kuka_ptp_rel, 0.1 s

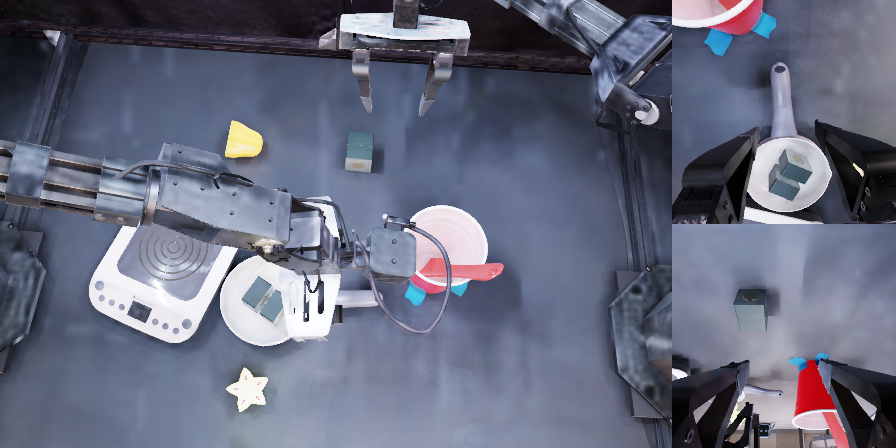R joints -42 39 -35 19 103 50, 261 -75 121, -42 -1 -91, 0 -100 1, 60. L joints 4 18 6 -1 50 -1, 22 -8 77, 1 -26 -97, -100 -5 1, 51. Camera -173 -16 761, 38 1 -92, 6 -100 2

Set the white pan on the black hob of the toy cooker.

R: GRIP(60.4)
L: PTP_REL {A1 0.09, A2 0.41, A3 0.48, A4 -0.02, A5 -0.82, A6 0.08}
L: GRIP(51.7)
